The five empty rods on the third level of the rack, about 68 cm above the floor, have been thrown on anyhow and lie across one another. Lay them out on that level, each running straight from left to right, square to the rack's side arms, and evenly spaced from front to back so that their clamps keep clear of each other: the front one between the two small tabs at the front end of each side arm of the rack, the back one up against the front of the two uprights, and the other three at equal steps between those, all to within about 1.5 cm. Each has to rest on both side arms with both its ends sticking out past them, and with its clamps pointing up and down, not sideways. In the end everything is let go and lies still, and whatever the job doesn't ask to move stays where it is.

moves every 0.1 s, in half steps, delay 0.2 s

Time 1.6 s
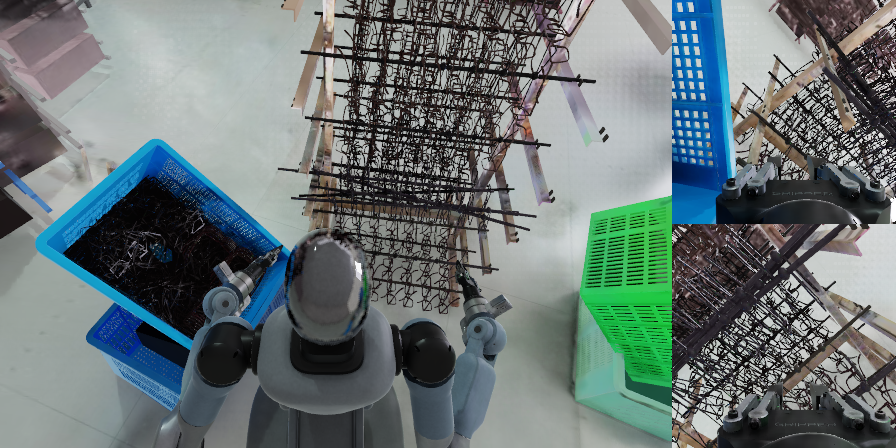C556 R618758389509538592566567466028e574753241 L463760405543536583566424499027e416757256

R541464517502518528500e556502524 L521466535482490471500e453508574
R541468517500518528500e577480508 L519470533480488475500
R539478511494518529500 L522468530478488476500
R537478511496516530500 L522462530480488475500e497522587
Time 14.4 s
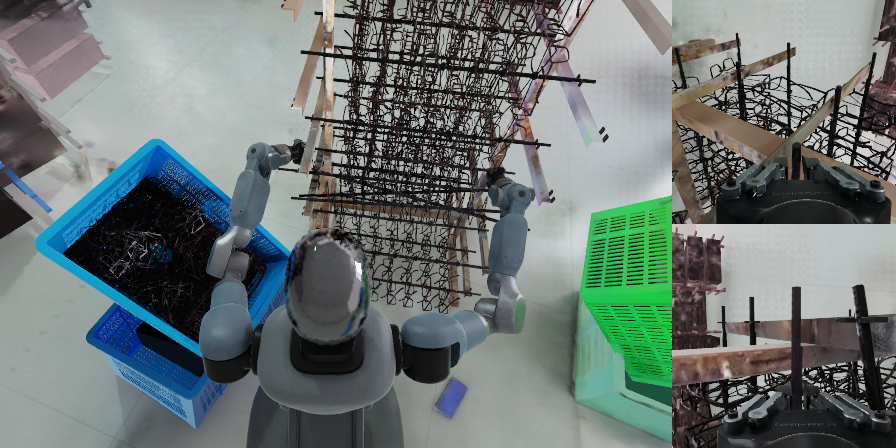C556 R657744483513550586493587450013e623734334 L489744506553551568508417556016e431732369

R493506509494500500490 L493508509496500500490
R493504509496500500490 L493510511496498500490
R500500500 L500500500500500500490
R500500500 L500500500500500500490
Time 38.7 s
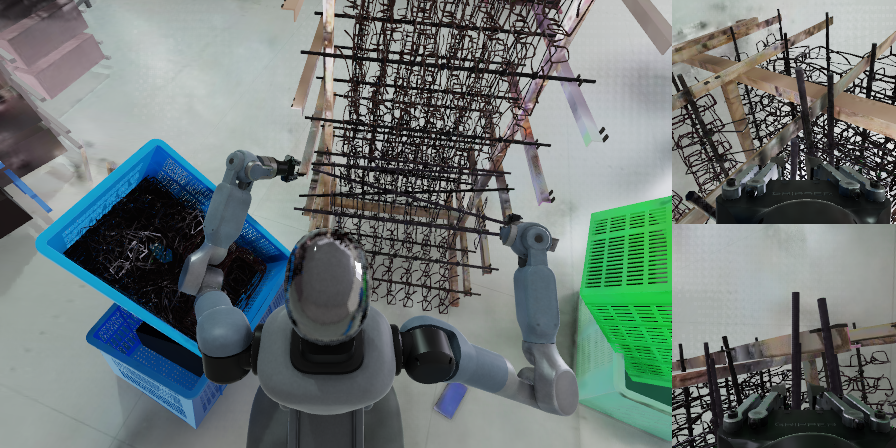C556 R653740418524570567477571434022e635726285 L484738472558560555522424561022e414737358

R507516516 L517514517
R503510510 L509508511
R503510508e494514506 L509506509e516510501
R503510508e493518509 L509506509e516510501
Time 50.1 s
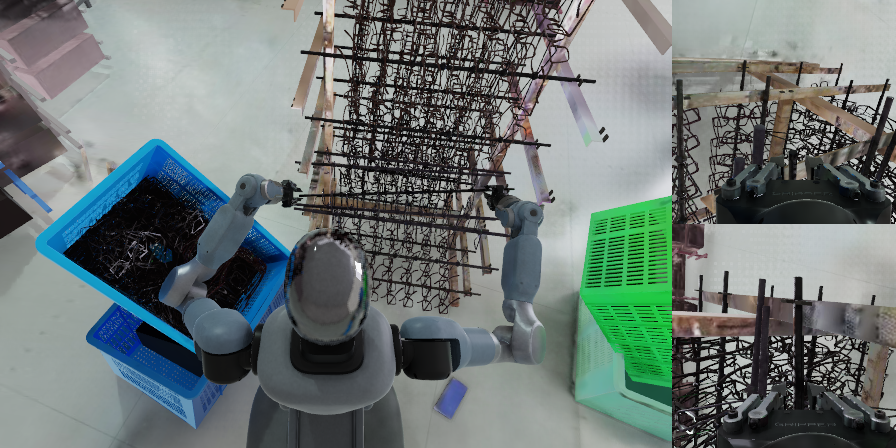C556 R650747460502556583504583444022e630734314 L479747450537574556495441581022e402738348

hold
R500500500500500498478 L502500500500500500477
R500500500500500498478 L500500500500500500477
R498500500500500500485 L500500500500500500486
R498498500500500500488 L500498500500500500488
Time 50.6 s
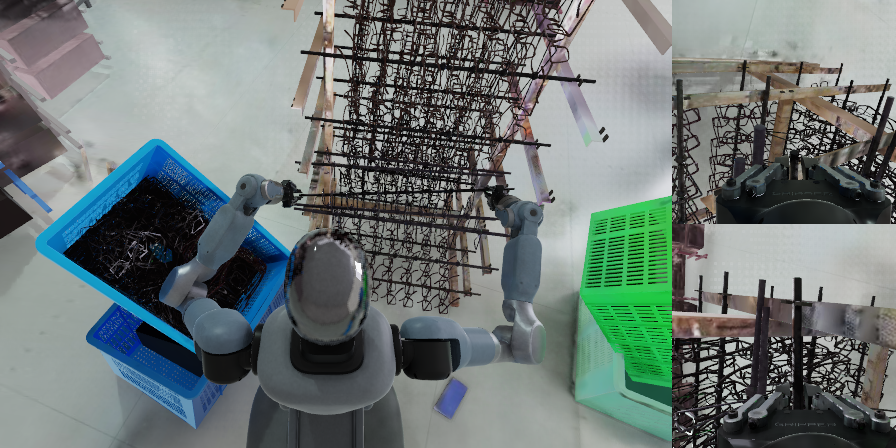C556 R650747460502556583504582443013e630734314 L479748450537574556495441581013e402739347

R500498500500500500488 L500498500500500500488
R500498500500500500488 L500500500500500500488
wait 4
R498480500510500499490 L500490502510500499490
R496464500520500498490 L498480504520500498490
R497468482516508499490 L498482530516508499490
R499480464506516500490 L498488556506516500490
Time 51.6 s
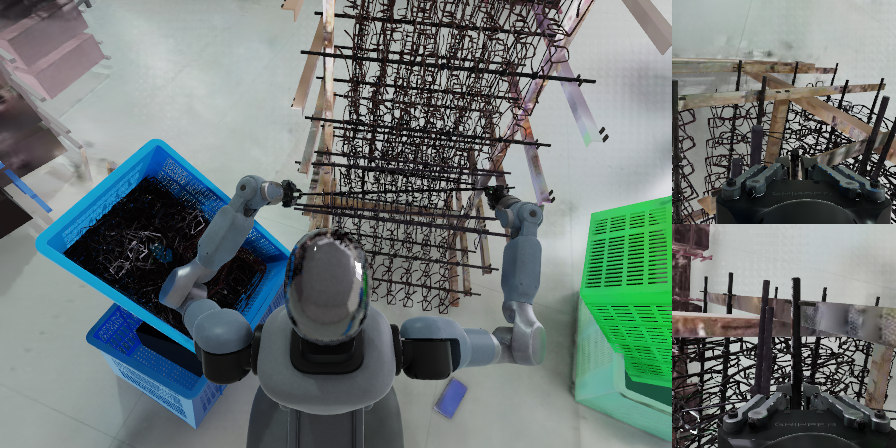C556 R650743461503551586504586449013e630735312 L479746451537570561495436577013e403739348

R497488460500518498490 L499494570498516498490
R497492466498514498490 L501498564496514498490e538486545
R496498472496510500490 L502500554494512498490e537488541
R497498482498506500490 L502500532496506498490
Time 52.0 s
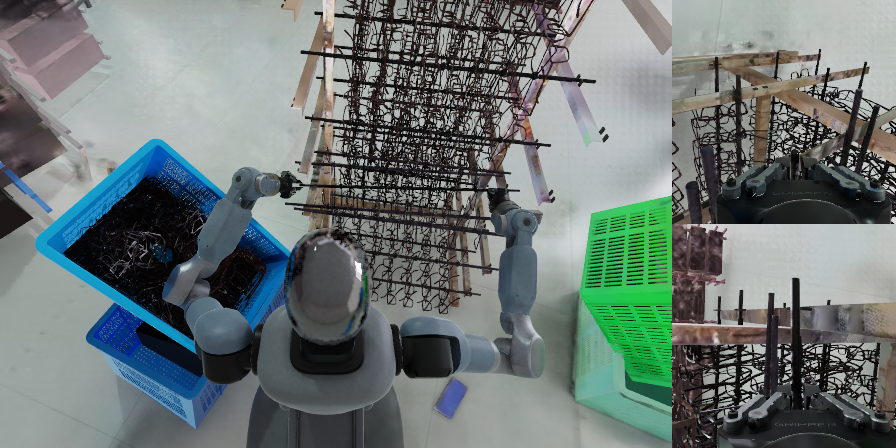C556 R650741454513550585499586449013e629738306 L479745462544569557504435576013e405738351

R497502486496506500490 L502498526496504500490
R499510484494506500490 L506502524494508500490
R501512486494506500490 L506502526494508500490
R499510488494504500490 L504502520494506500490
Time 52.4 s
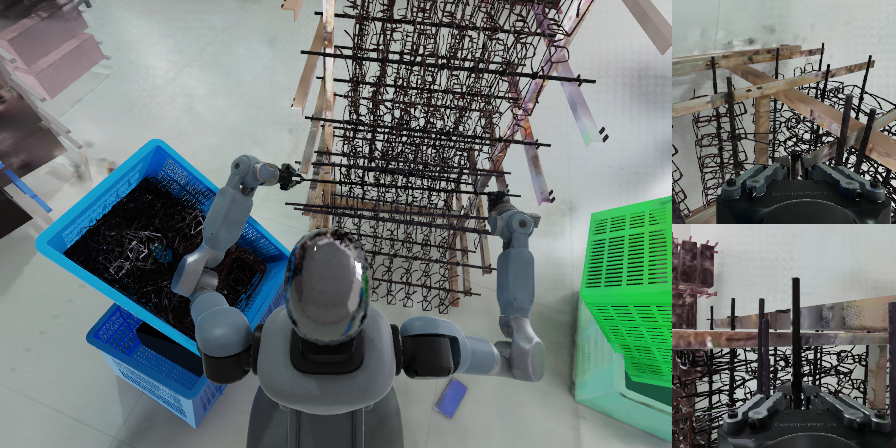C556 R649742450517553583495585447013e629738304 L479745468547571553508437578013e410735357

R499506492 L505500514
R500508496496502500490 L503500508496502500490
R502512498 L504502502494500502490
R502512500496502502490 L504502502
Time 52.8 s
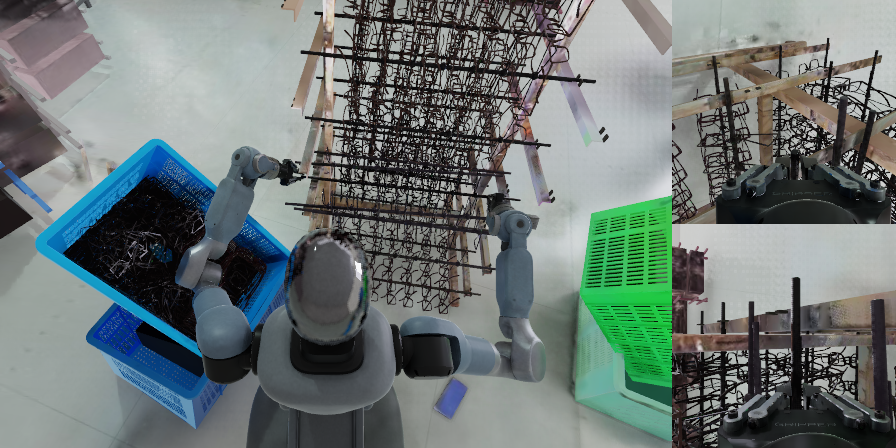C556 R649744448518556581494583444013e629738304 L479746471547573549510440580013e412732360

R502512500494502502490 L504502502496502500490
R502510500 L502502502494502500490
R504504502 L504498502
R504500502 L506496500
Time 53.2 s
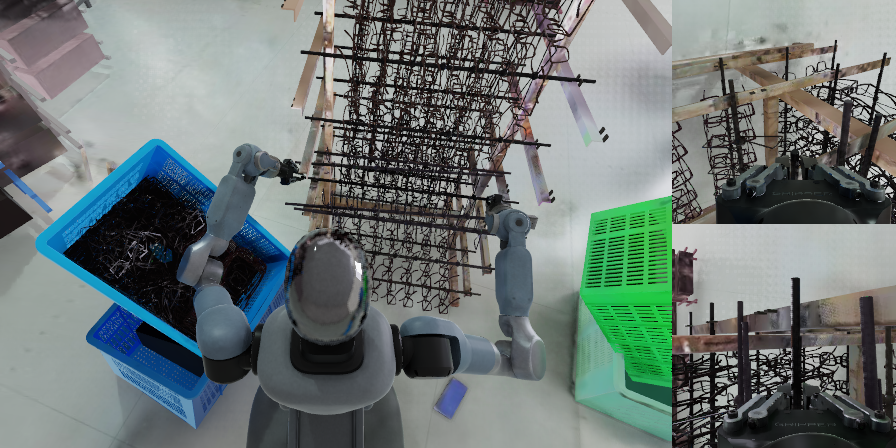C556 R649747448518559579492581441013e629737305 L479747471547576546511444582013e413731362

L504498500
L504498500
L504498500
L504498500
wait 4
R500500500500500500514 L500500500500500500514
R500500500500500500511 L500500500500500500511
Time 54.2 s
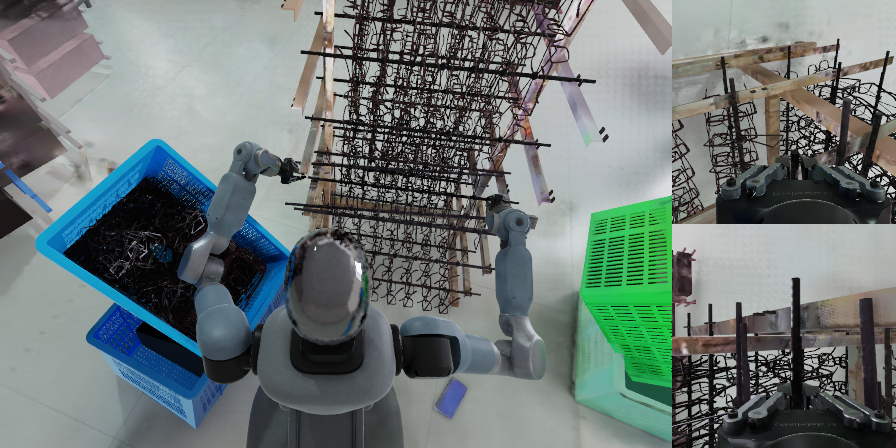C556 R649747448518559579492581441013e630737305 L480747471547576545511444582013e414730363

R500500500498500500509 L500500500500500500509
R500504498 L494502500
R500506498 L494502500
R500506498 L496502500
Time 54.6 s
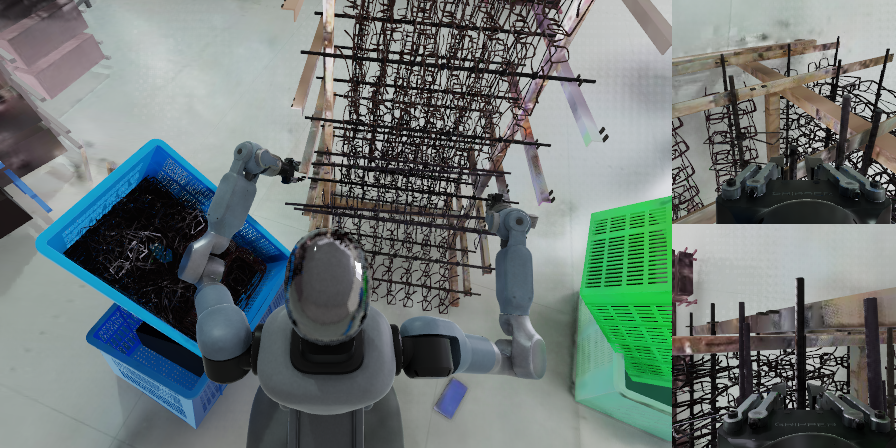C556 R649746449518559579492581441022e630737305 L481747471547576545511444582022e414730363

R500506498 L496502500
R497492482500500500500 L489490493
R491476467 L483478487
R491460485510496499500 L476468496512496501500
R489454511516492499500 L473464508522492500500
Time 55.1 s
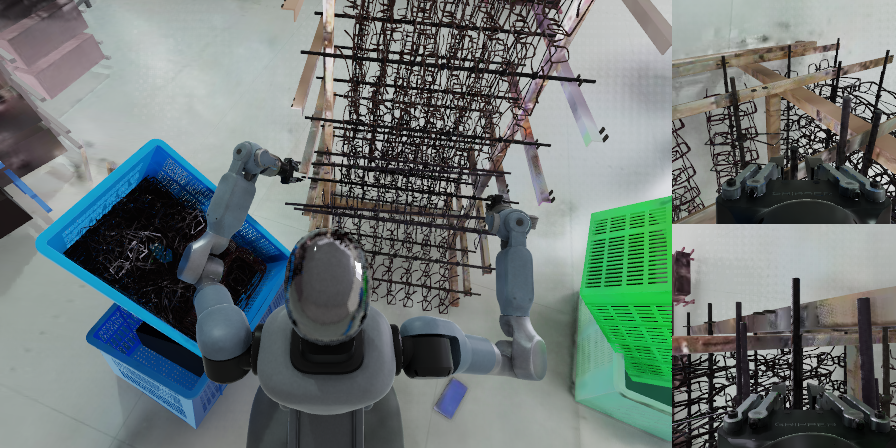C556 R649745445518559578492580441022e630737305 L479745470547576545512444582022e412731362

R492478551516490501500 L476482524526490502500
R498492582516488501500 L481496538528490502500
R497512594510492501500 L485506541528490502500
R495518595508494499500 L483508541528490502500
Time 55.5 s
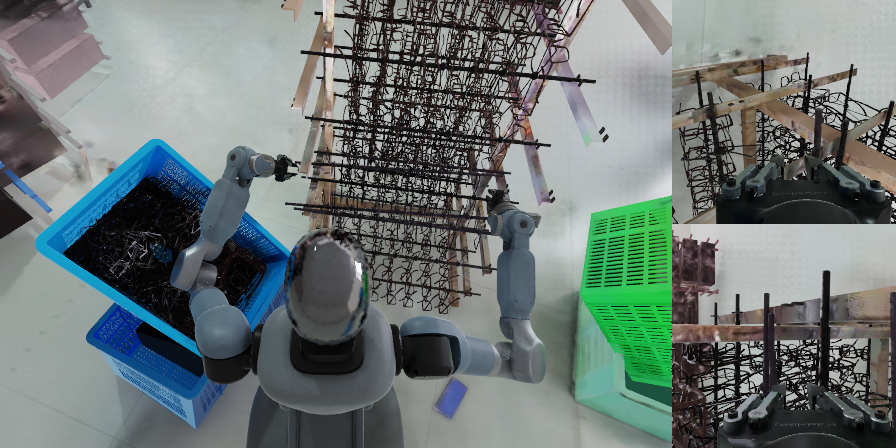C556 R647738454512549586497587451022e628738307 L474740475542566562507430571022e409734357

R488516585506496500500 L487508535524492502500
R492518575504498502500 L488508531518494501500e513530483
R493508543 L493506517510496501500e513520491
R499504514e489506517 L502504504
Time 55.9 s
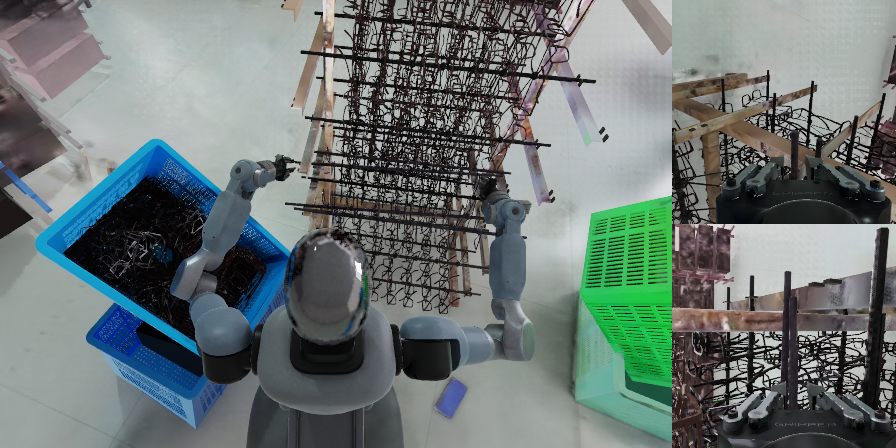C556 R645742471510545589498589455022e626739318 L470741484537555575504418558022e409739353

Re492506507
R500496502
R502494500
R502496500
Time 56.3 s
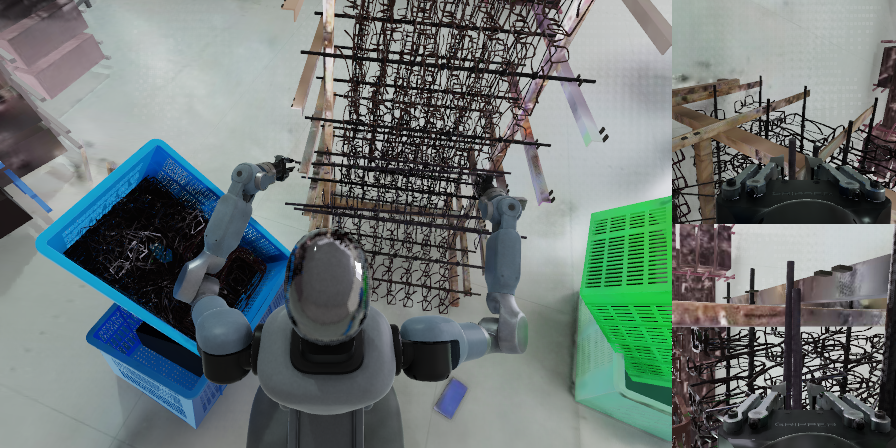C556 R645743473509545589498589455022e624740322 L470742484536554576504418557022e410740352

hold
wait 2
R501506510496500500500 L507508514
R502510520492500501500 L512516523
R500512522492500501500 L512522523
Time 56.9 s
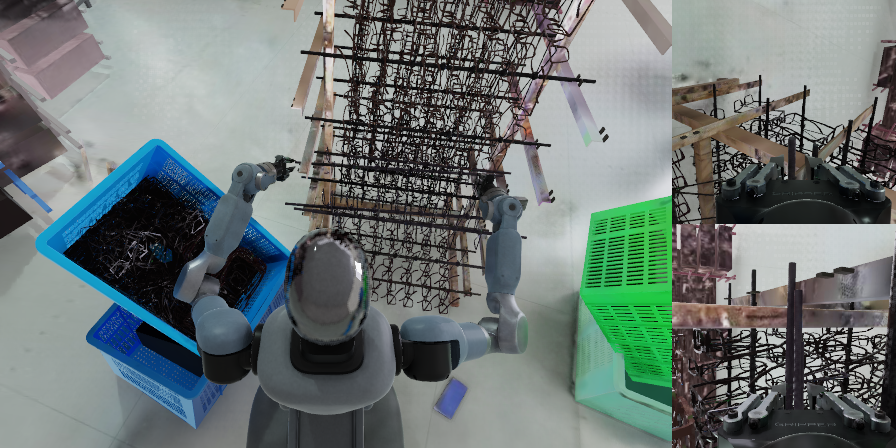C556 R645742474509546588498589454022e624739323 L470741485536553576503417556022e411741353

R501512518492500501500 L507520519
R501510510 L505512512
R501508510 L505510510
R499512510 L505508510
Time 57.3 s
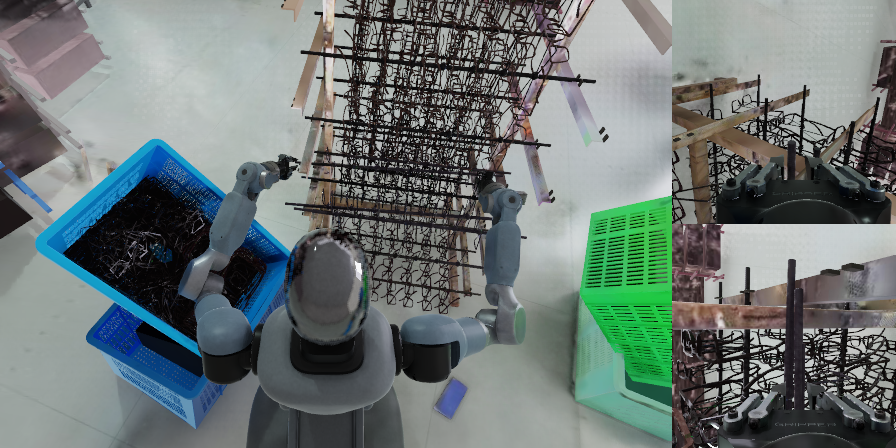C556 R645744477509550586497587450022e623738328 L473745489536554576503418557022e413741355

R499512512 L505510512
R499510512 L505508510
R499508512 L505508510
R499510512 L505508510
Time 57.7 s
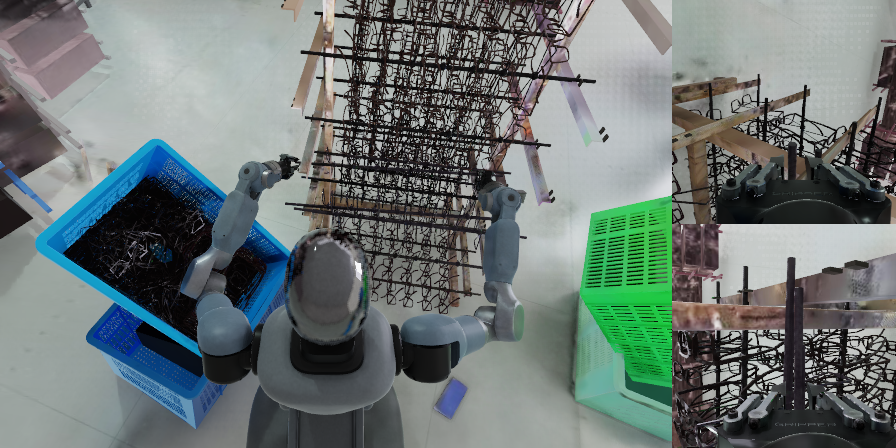C556 R646745479509550586497586450022e622737330 L473746491536554576503418557022e415740356

R501506508 L502508506
R498504502 L500504502
hold
hold
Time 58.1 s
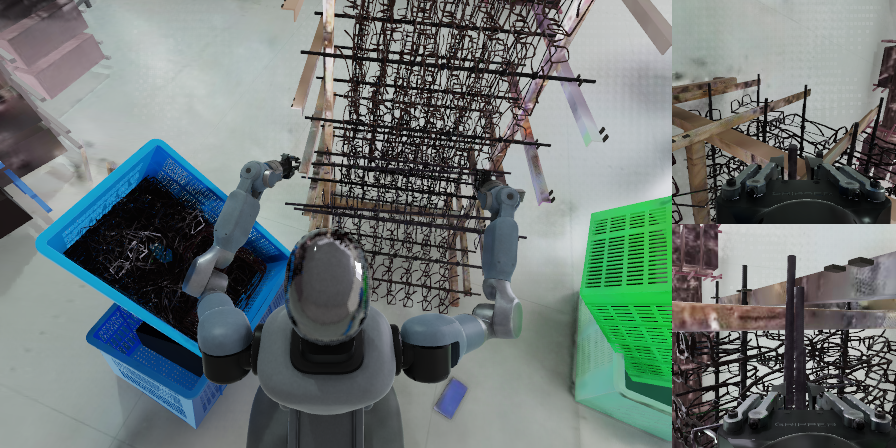C556 R646746481509550586497586450022e622737331 L474747492536554576503418557022e415740356

R498504500
R498504500
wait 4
R500502500500500500478 L500502500498500500477
R500502500500500500478 L500502500498500500477
R500500500500500500486 L500500500500500498486
R502496500500500500488 L502498500500500498488
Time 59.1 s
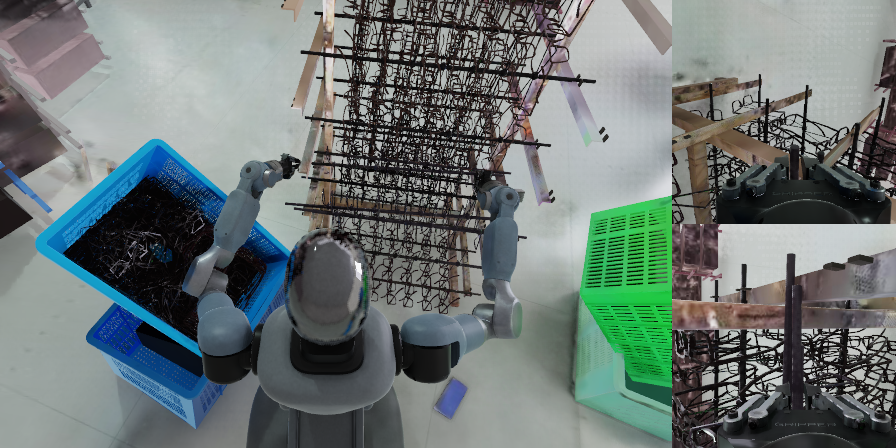C556 R645747481509551586497586449012e622737331 L474748492536555576504418557013e416740357

R502496500500500500488 L502498500500500500488
R500496500500500500488 L500498500500500500488
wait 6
R506480496514500499490 L508490497514502497490
R513464489526500496490 L514480495526502496490
R521478460514504497490 L525492492514506497490
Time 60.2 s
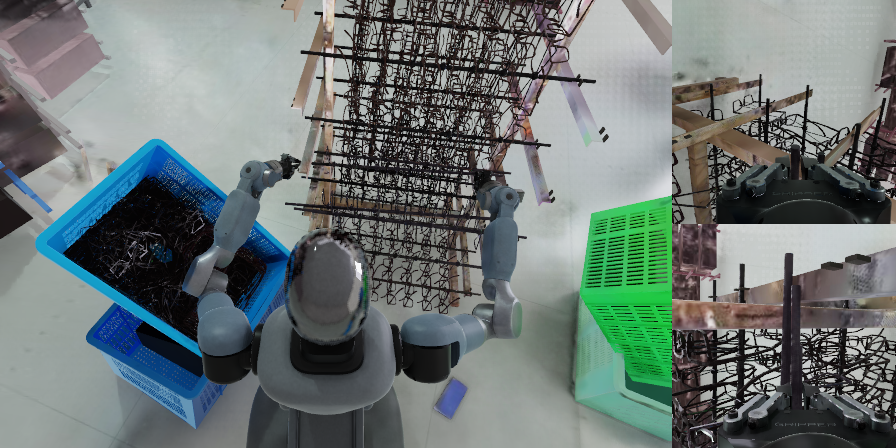C556 R646745481509547588498588453013e622738329 L474746492537551578503416554013e416741356

R524494446498508500490 L530500494498508500490
R524490450494508500490 L530496500494508500490
R519496462492506501490 L524498500492506501490
R516504469488504501490 L518504499488506503490
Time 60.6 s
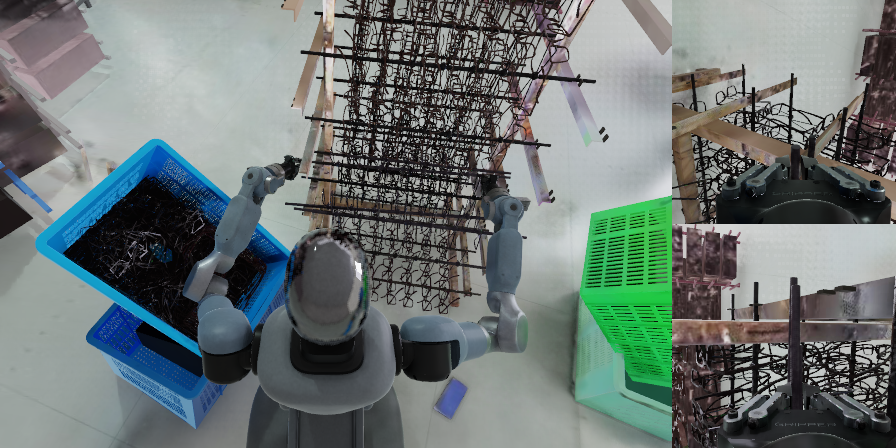C556 R650742472513544589497590456013e625739322 L480744491541547578504414550013e416742355

R512506475490504501490 L516504501488504503490
R510502479492504501490e502500498 L514500501490504503490
R507504483494502502490 L510504499492502501490
R503506492492502503490 L504504500492502501490
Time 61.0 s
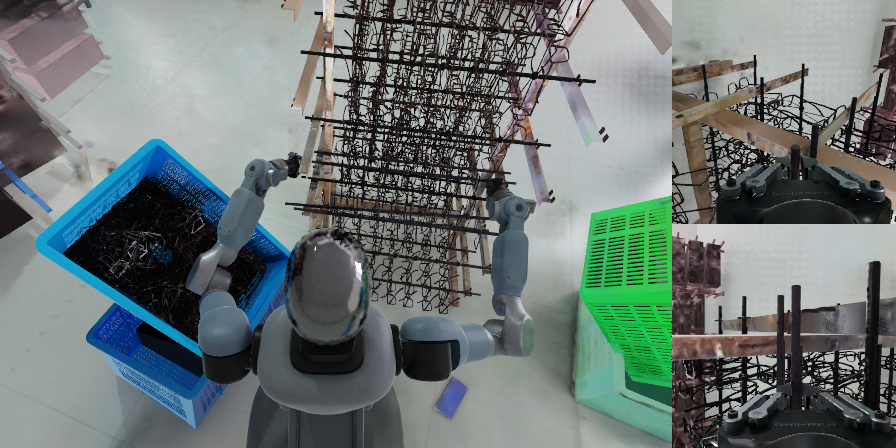C556 R653743467516551585495586449013e627737320 L483745491543554572507418557013e418739359

R502512496488500503490 L502508500490500503490
R502512500488500503490 L502506500488500503490
R504512500488500503490 L502506500488500503490
R502514500488500503490 L500508500488500503490
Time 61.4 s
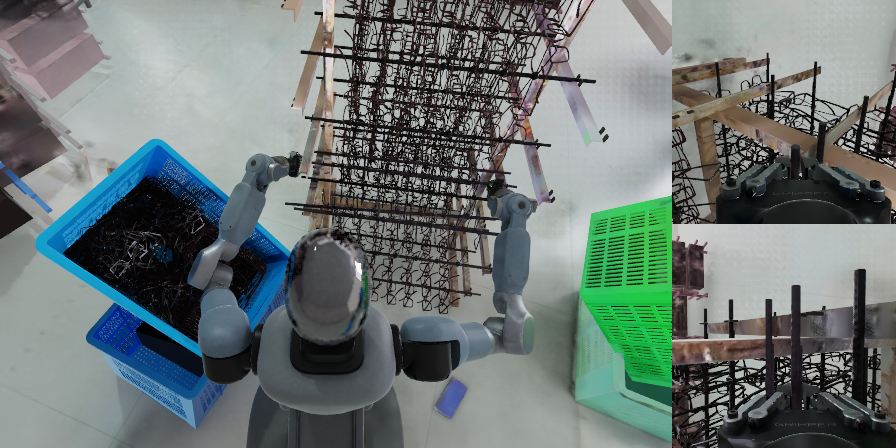C556 R654745465515557581493582443013e627736321 L484746490542560568508422562013e420736362

R502508500492500503490 L500504500492500503490
hold
hold
hold
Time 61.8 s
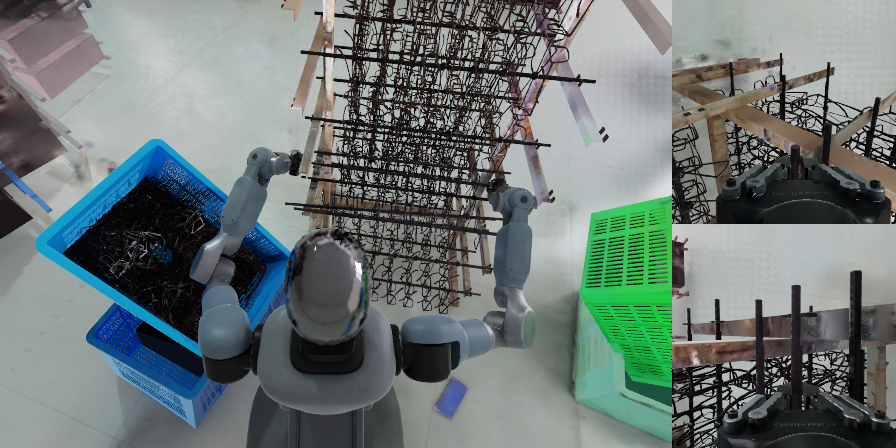C556 R654746465514562577492579439012e627734324 L483747490541564565510426567013e421734364

hold
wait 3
R500500500500500500514 L500502500500500500514
R500500500500500500511 L500502500500500500511
R500500500500500500510 L500500500500500500509
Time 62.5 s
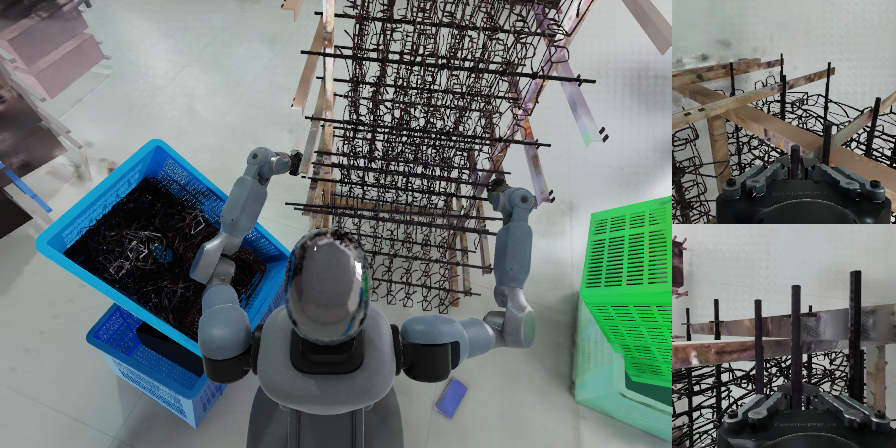C556 R654747465514562577492579439013e627734324 L484747490541564565510426567013e421734364

hold
hold
hold
hold
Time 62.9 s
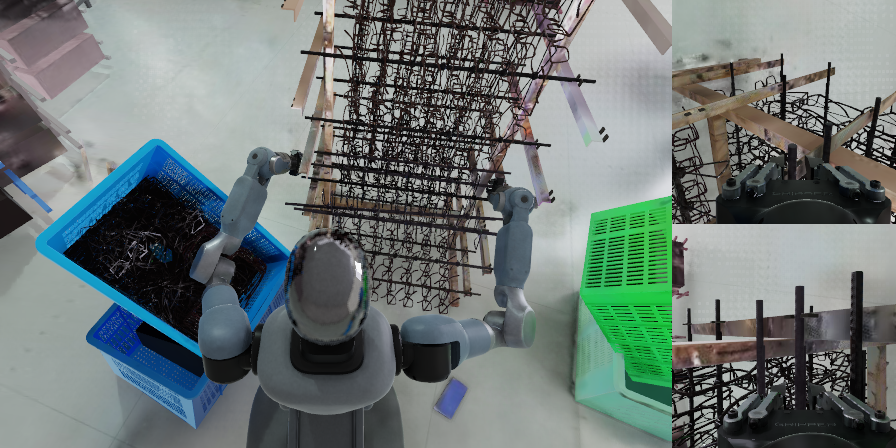C556 R654746465514562577492579439023e627735322 L484747490541564565510426567022e420734364

R495488482506500500500 L491488489
R491474465510500497500 L484474475
R487466441510500497500 L470464448498498500500
R483464429508498497500 L465464428
R482480425502498498500 L465476412498498500500
R482494427496496500500 L469490404
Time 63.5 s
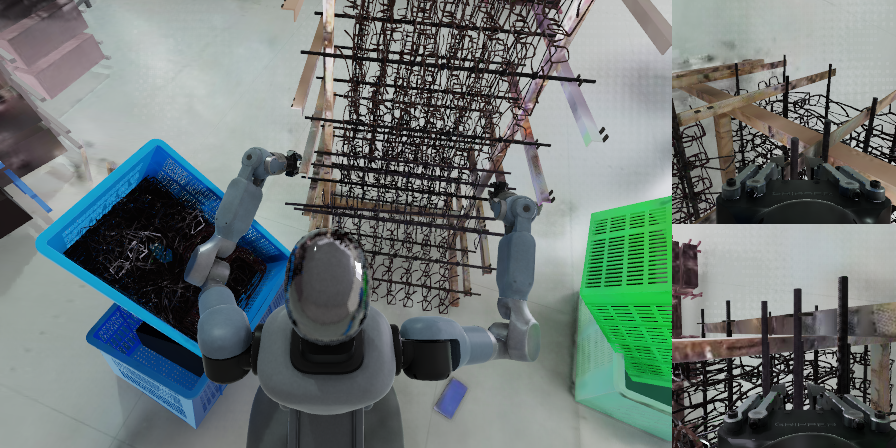C556 R652740456514556581492583444023e629736313 L479741481541565564509427568022e415735360

R483502429494496500500 L472496400500498500500
R487498429494496498500 L472496398
R482500427492496499500 L474496398500498500500
R483502429490496501500 L472498398
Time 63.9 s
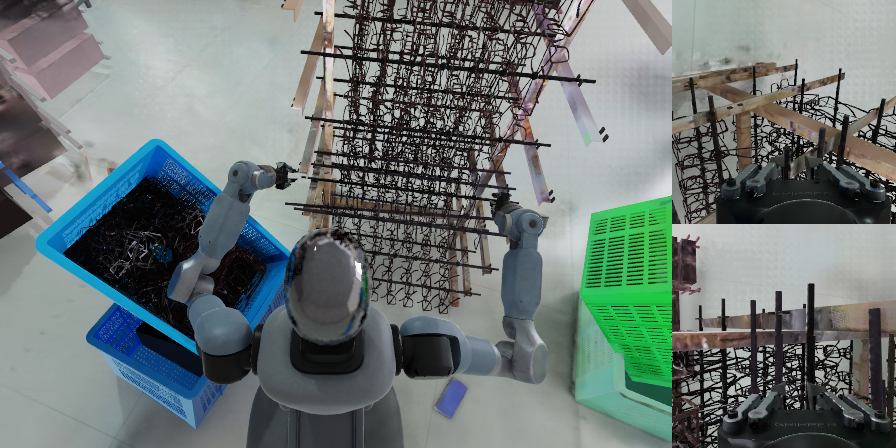C556 R648739441512559580494581441023e629738302 L473740462540565565507428569022e404739348

R483502429490496501500 L474500398502498500500
R485502429490496501500 L472502398502496500500
R485502437492496501500 L477502405
R488502445492498501500e505486456 L480498417
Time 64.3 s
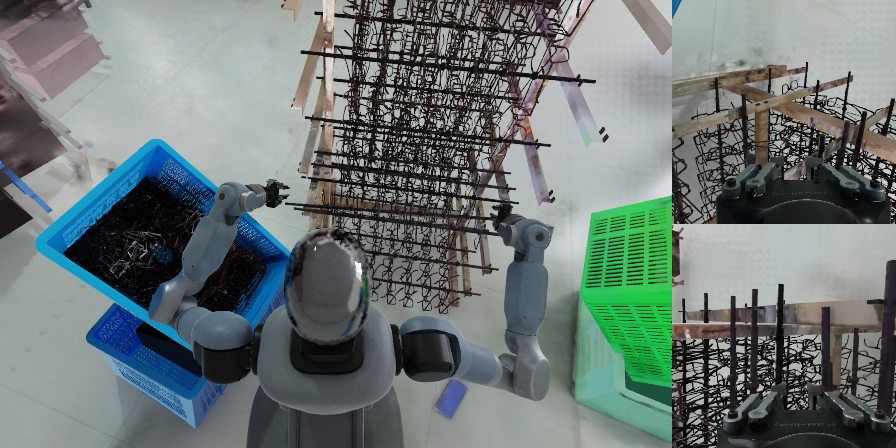C556 R645739427510565576495576435023e629738294 L467740442539565566505427569022e395742334

R493502466e510482467 L488500453
R501502486 L495502482
R500504498 L498502498
hold
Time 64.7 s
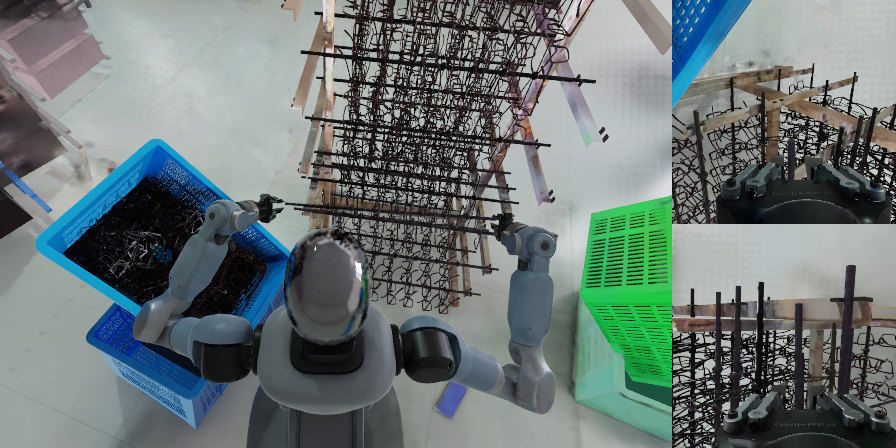C556 R643739420509567574496574433023e629738288 L465740432539564566505427568022e390742325

hold
R501514512 L507514512500498500500
R502524522 L514524523
R502526524 L518528525
R504518520e510486501 L512520521
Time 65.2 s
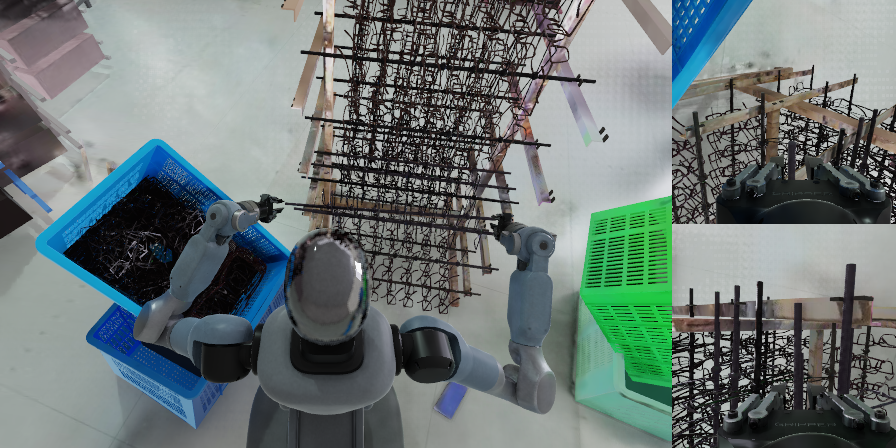C556 R643742422509567573496574433023e630737288 L466742434538564566505427568022e391743325

R503510512e510486497 L507512514
R503514508 L507510512
R501514510 L507510514
R503512510 L507510512
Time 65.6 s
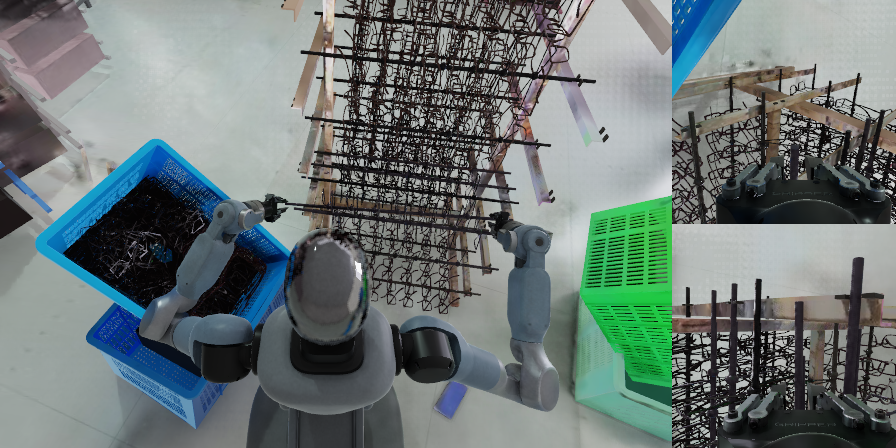C556 R644744425509567574496574433023e631735289 L467745437538565566505427568022e393745327

R503508512 L505508510
R503508512 L505508510
R503508510 L505508510
R503506510 L507508510
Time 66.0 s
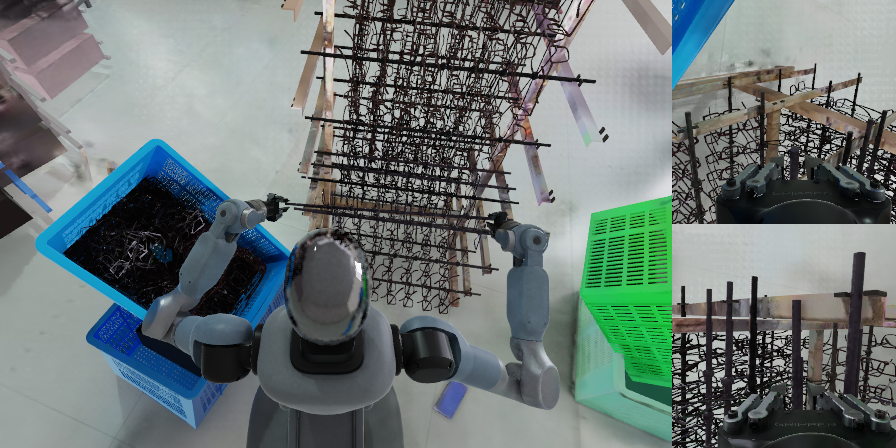C556 R644747427508567573496574433023e631735289 L468746439538565566505427568022e394745328

R501504508 L505506508
R500500504 L502502504
hold
hold
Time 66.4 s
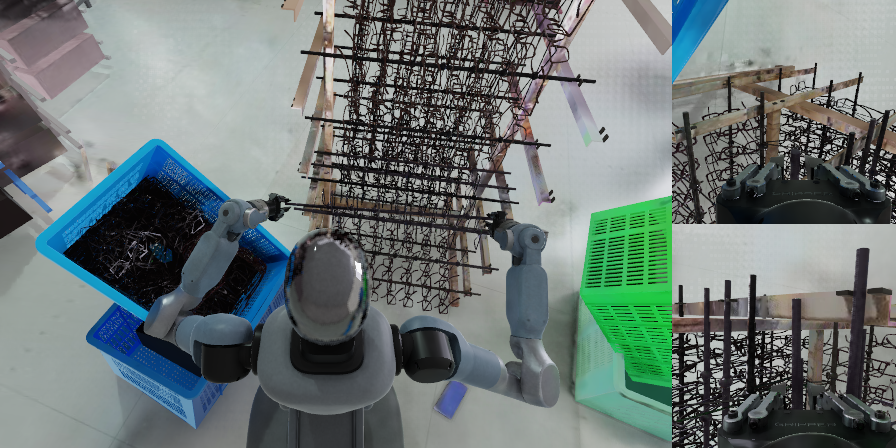C556 R644748428508568573496574433023e631735290 L469748440538565566505427568022e395746328

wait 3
R502500500500500500477 L500500500502500500477
R502500500500500500477 L500500500502500500477
R500500500500500500485 L500502500500500500486
R500498500500500500488 L500500500500500500488
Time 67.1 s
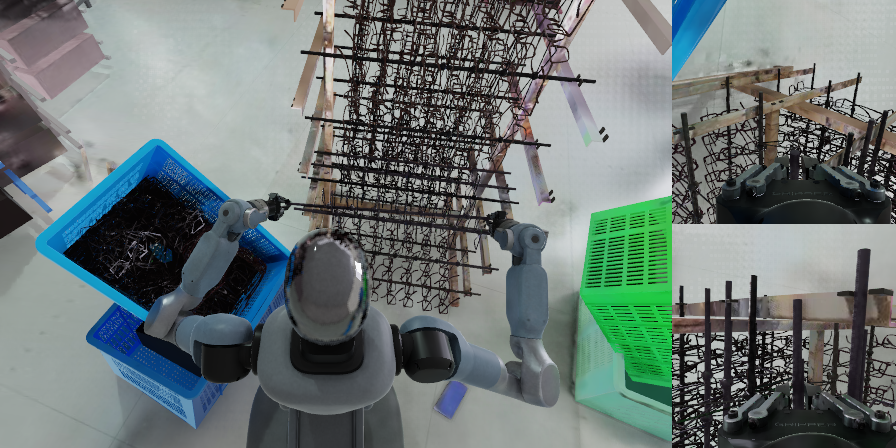C556 R644748428509568573496574433013e631735290 L469748440538564567505427568013e395746329

R500498500500500500488 L500500500500500500488
R500500500500500500488 L500500500500500500488
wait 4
R504486502 L505488508
R510474503 L511476515500502500490
R520476504502504500490 L523478532502504500490
R526486504502506500490 L529488540502506498490
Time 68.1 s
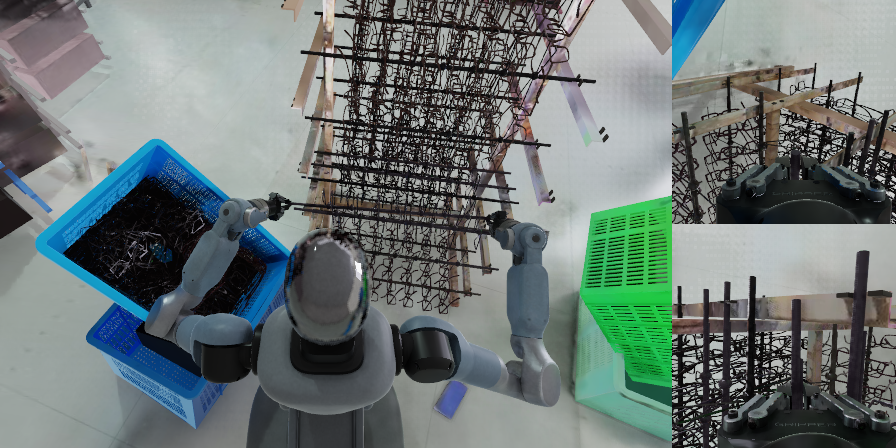C556 R646745428509568573495573432013e632734291 L471745442539564566505427568013e397745332

R524496504500506500490 L527498536
R520496504 L522498530500504500490
R516500503502504500490 L518498527
R514500503 L516500523500504500490
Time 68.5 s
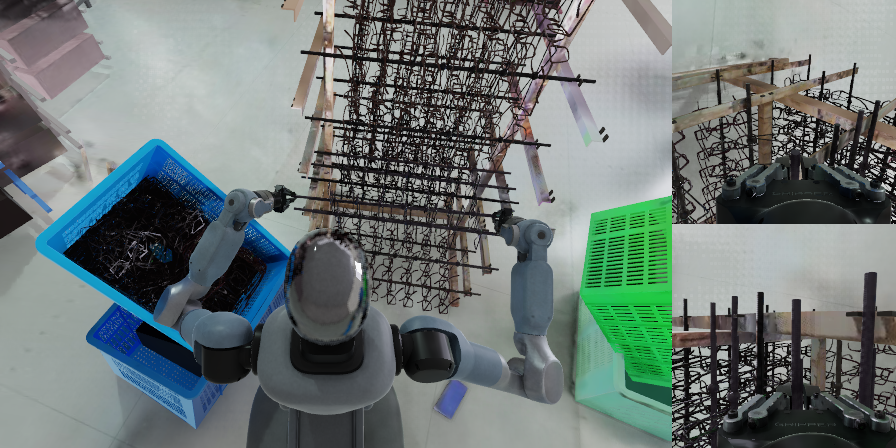C556 R650745428511568572493573432013e633733292 L475745448541564565507427568013e400745337

R510500503500504500490 L511500517
R508498503 L509500513e499490510
R506500502 L507502510e496492504
R504508500e492512501 L505508508
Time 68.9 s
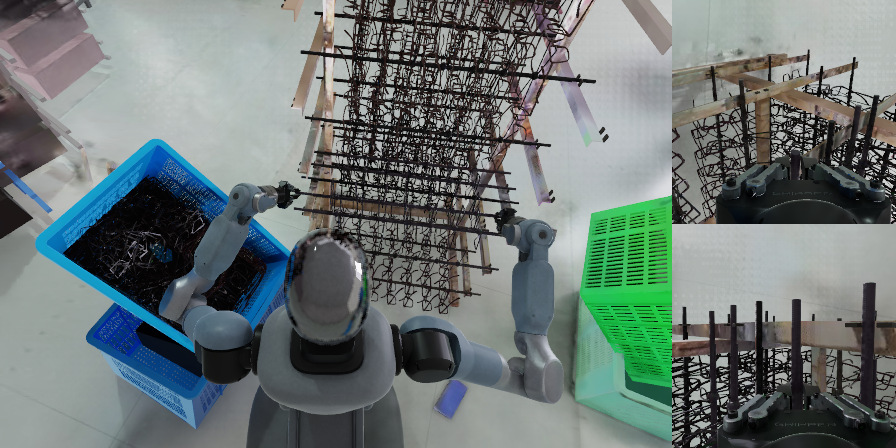C556 R652745429513568572491573432013e633733292 L478745452542564564509427568013e402744341

R502512500e492514499 L502510506
R502512502 L502510506500502500490
R502506502 L502506506
L502504504
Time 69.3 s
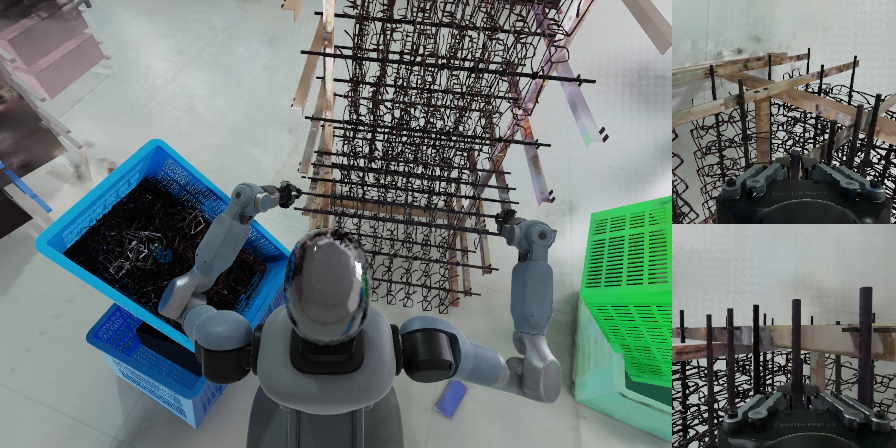C556 R652747429513568572491573432013e632734292 L479747453542564564509427568013e402744341

hold
hold
hold
R500498500502500500514 L500498500502500500514
R500498500502500500511 L500498500502500500510
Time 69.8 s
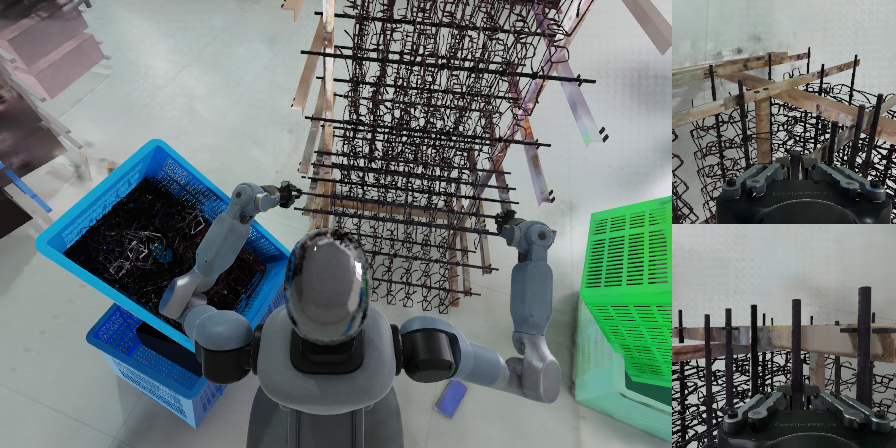C556 R653747429513568572491573432013e632734292 L479747453542564564509427568013e402744341

R500500500500500500509 L500500500500500500509
R498504498
R498504498
R498504500
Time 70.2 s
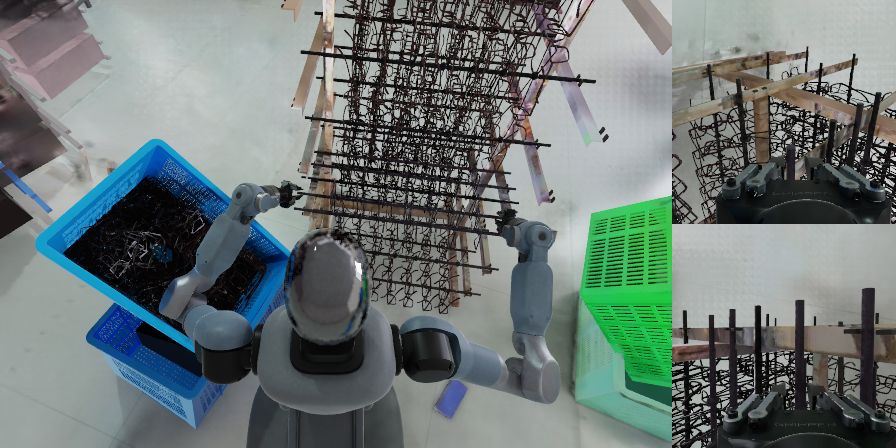C556 R653746429513567573492574433022e632734292 L479747453543564564509427567022e402744341

hold
R497490486 L491490487
R496476472 L484478475
R493458456 L475460462
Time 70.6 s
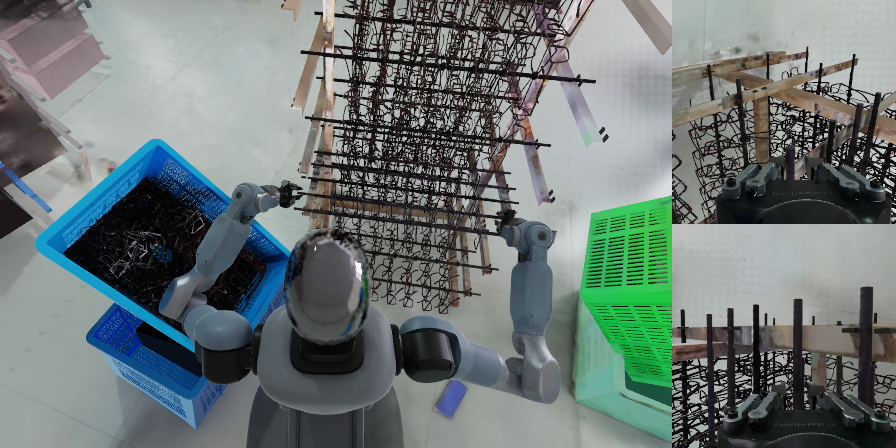C556 R652747428513568572491573433022e631734291 L478747452542564564510427568022e401743340

R490454445 L472454450
R489456435 L475456436
R488462427e486508449 L482464425
R489472431e488502445 L490474427
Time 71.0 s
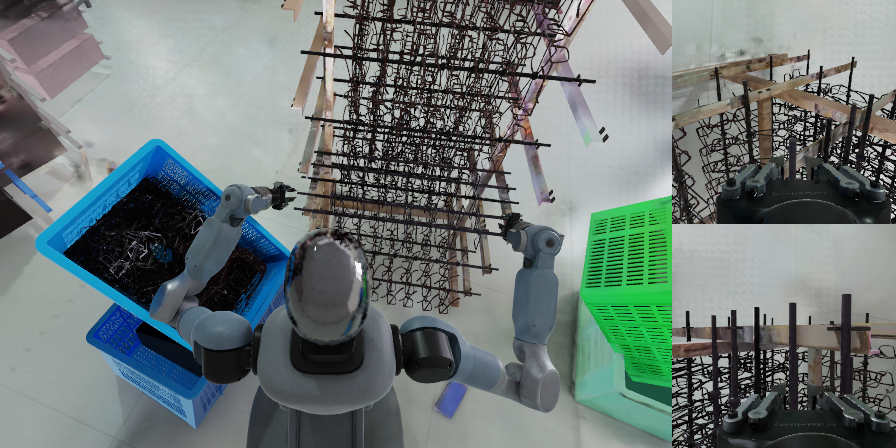C556 R650738415513568572491573433022e629736285 L472738441542564564509427568022e395741335

R493478436 L493480434
R495492462 L499490462
R499494488e499498486 L501496486
Re503492492
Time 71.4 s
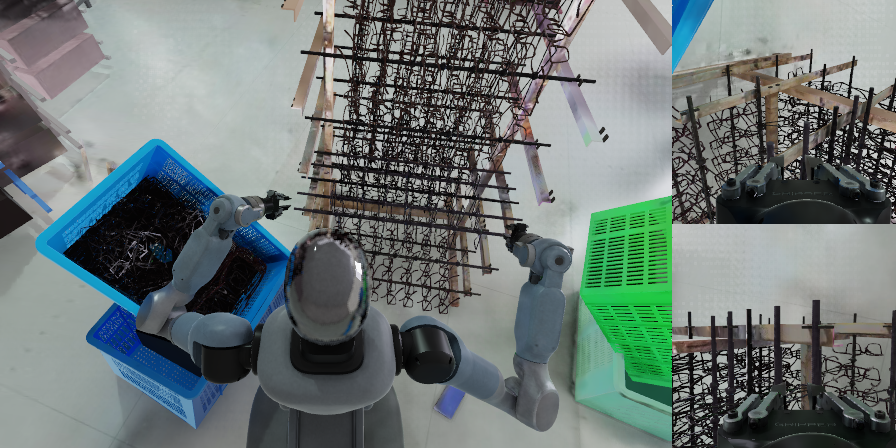C556 R649735406513568573491574433022e628737280 L471735431542564564509427567022e391740330

hold
hold
hold
hold
